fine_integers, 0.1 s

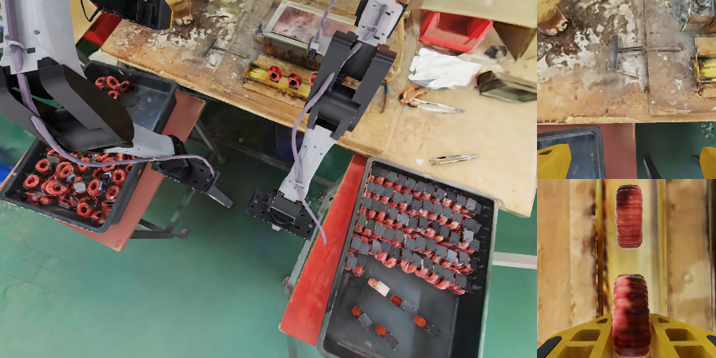R 409 -118 101, -4 45 -89, 100 3 -3, 18. L 272 291 272, 59 -5 -80, -3 -100 4, 80. Camera -77 -168 654, 23 12 -96, 41 -91 -1
40885,-11831,10140,-19263,-19661,-4291,1790,27233,29139,27155,29377,-162,9633,8022

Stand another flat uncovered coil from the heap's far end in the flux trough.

40995,-11746,10548,-19216,-19696,-4427,0,26882,30009,26515,29944,44,9159,8046
